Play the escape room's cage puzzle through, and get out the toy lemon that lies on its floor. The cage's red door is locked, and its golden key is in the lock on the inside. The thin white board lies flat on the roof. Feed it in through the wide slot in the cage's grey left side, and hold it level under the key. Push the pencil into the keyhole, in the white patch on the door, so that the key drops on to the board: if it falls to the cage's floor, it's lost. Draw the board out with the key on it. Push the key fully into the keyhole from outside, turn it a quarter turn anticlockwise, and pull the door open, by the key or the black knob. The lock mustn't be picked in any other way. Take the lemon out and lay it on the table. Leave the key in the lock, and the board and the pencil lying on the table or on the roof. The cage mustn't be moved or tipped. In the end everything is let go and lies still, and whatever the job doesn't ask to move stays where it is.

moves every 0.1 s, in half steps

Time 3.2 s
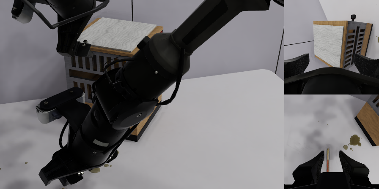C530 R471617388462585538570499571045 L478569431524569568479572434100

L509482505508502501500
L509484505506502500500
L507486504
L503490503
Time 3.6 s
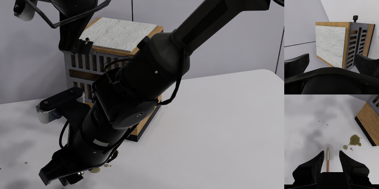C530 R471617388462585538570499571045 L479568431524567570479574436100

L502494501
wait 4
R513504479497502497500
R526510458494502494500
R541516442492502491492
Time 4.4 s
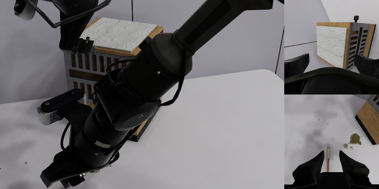C530 R472617385463585537570500571043 L479567431525567570479574436100

R546518433490502491492
R541516442492504491500
R533520456494504492500
R527524467496504492500
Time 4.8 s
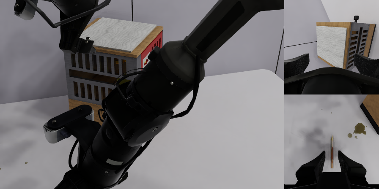C530 R477619376465588533570501571037 L479567431525567570479574436100

R526522477498504493500
R521524486500502494493
R517526493501502496493
R514528496
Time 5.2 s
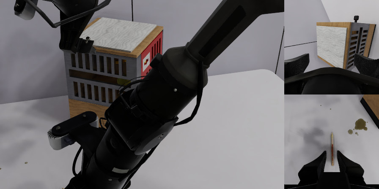C530 R478621375466588533571501570031 L479567431525567570479574436100

R513532493
R513532493500500494500
R511532493500498494500
R511528491
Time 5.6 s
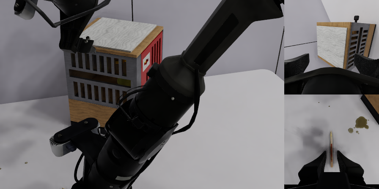C530 R479624375467588534572500570031 L479567431525567570479574436100

R509522490
R511516493
R511514491
R511514491
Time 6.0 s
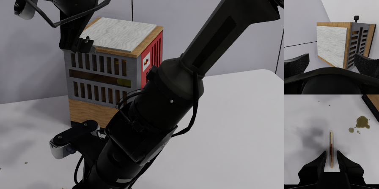C530 R479625375467588534572500570031 L479567431525567570479574436100

R511514493
R510512495
R508508496
R503504497
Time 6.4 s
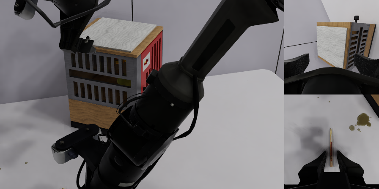C530 R480626375468589534571499570031 L479567431525567570479574436100

hold
hold
R501502498498500499469
R501502498498500499469
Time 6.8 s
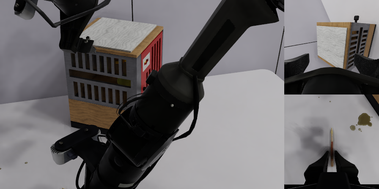C530 R479626374467589533571500571012 L479567431525567570479574436100

R502500501500500500483
R503500503500502500494
R503502503500502500494
R503502503500502500494
R503472503 L501520504
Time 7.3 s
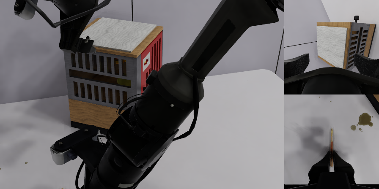C530 R479626374467589533571500571007 L479567431525567570479574436100

R505446506 L501540509503500499500
R521428521504496495494 L502552513
R532420539508494494494 L503560516
R539422548511492491494 L502560515
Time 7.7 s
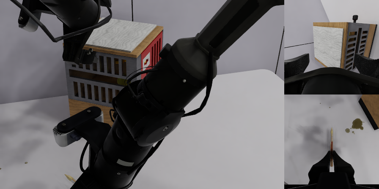C530 R482617376469589533569498573007 L480573433525566571479576438100

R546428554509492490494 L500556513502498501500
R550432554507492490494 L500552513
R552434554507492490494 L500552515
R554436555505492491494 L501538511
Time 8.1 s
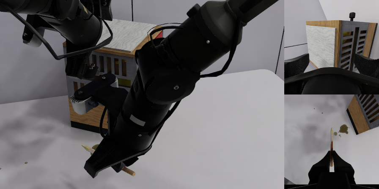C530 R490607384472590535565491576007 L480580434525565572479576439100

R555438557503490490494 L500526506
R555440557501490490494 L499516502
R553442557498488493494 L499512502
R551442558499488497494 L497512501
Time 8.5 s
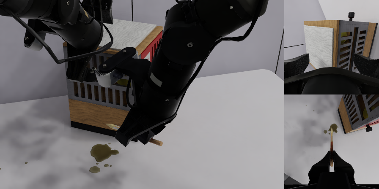C530 R501601393477592532560487579007 L480581435525565572479576439100

R550440560498486499494 L497512501
R550446560497486501494 L497512501
R552450562495486503494 L497510501
R552452562494484505494 L497504501
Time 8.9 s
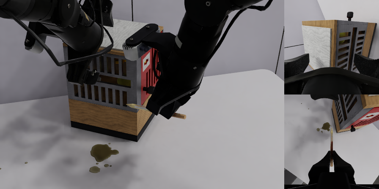C530 R511595402477594526554490584006 L481583435524565572479576438100

R554456563496482507494
R554460563499480510494
R553464565498480512494
R551470564501480517494
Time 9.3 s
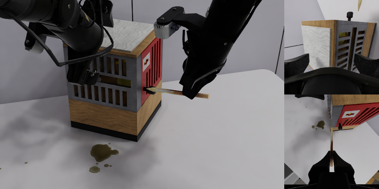C530 R521592412471594520546495589006 L481583435524565572479576438100

R545476558503480518494
R537486549503482516494
R529488541502486513494
R521488534503488511494
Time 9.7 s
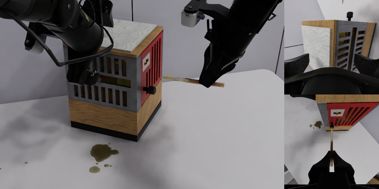C530 R528591420462591517539499592006 L481583435524565572479576438100

R504484528503492509494
R489482522502494507494
R481482519503496505494
R480482517
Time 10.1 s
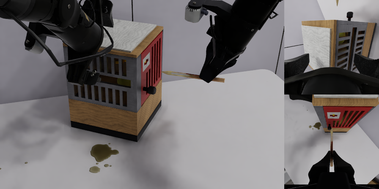C530 R528590423460590517536499593006 L481583435524565572479576438100

R478482516
R479482514
R479482514
R486486510
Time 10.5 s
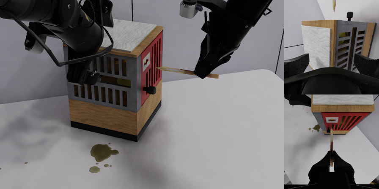C530 R525589425459589517537499593006 L481583435524565572479576438100

R491488508
R494488505
R494488505
R494488505
R496488505
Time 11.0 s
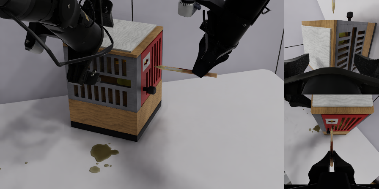C530 R525589425458589517536499593006 L481583435524565572479576438100

R497490503
R499494502
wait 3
L504510501
L507518504500502500500
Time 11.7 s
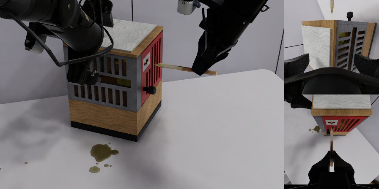C530 R524588425458589517536499593006 L481583435524565572479576438100

L506522506
L506518506
L505514506
L503512503
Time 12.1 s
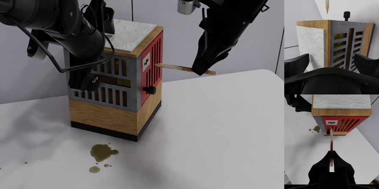C530 R524588425458589517536499593006 L481586435525566571479575438100

L503510503
L503514503
L502520501
L501518498
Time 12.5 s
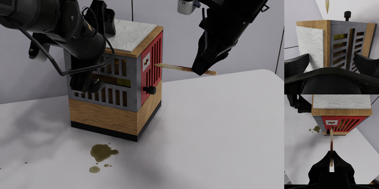C530 R524588425458589517536499593006 L481587436525565572479576439100

L501514498
L499514496
L499514496
L499514496
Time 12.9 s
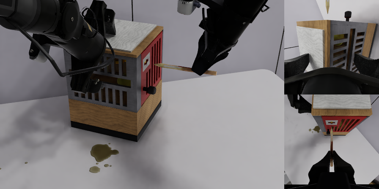C530 R524588425458589517536499593006 L482587436525564572479577439100

L499514496
L499512496
L499512496
L499512496
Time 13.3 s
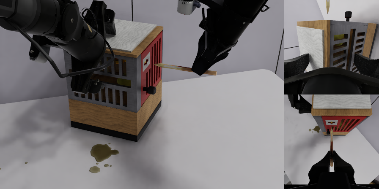C530 R524588425458589517536499593006 L482587436525564573480577440100

L499512496
L499510496
L499510496
L499510496
L499510496
L499508496
L499508496
L499508497
L499508496
L499506496
L499506497
L499506497
L499506497
L501504498
L501504498
L501504498
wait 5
L497504491
L493504481
L489504474
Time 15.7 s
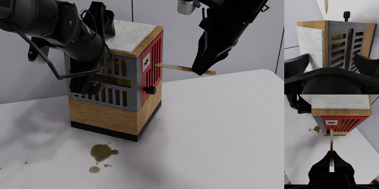C530 R524588425458589517536499593006 L481587435526563573479578440101

L489504469
L487504469
L486504470
L486504470
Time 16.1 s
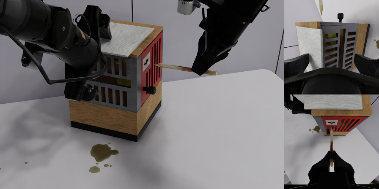C530 R524588425458589517536499593006 L480587430526563573479578441101

L486504470
L490504480
L493504489
L495480503504500499500
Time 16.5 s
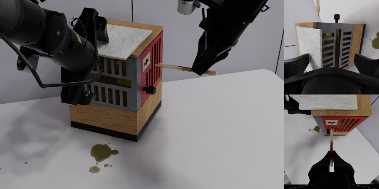C530 R524588425458589517536499593006 L479587427526563573479578441101

L497458510512500495500
L498442512523498493500
L501424517535498490500
L503418518547498485500
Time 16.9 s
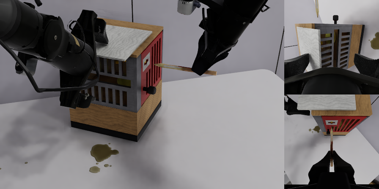C530 R524588425458589517536499593006 L479588425527560575480580443101

L504408522559498481500
L500404525565496479500
L505398525570498476500
L507404523572498477500
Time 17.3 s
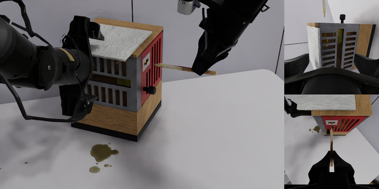C530 R524588425458589517536499593006 L478586425530540587487592462101

L508416521572498477500
L507430517564498478500
L508436515556500482500
L507436513550500482500
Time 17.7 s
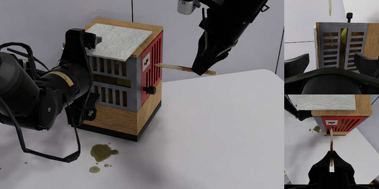C530 R524588425458589517536499593006 L478587426531518593495598483101

L507432513543500484500
L505430512535500488500
L505428512528500490500
L505428510525500493500
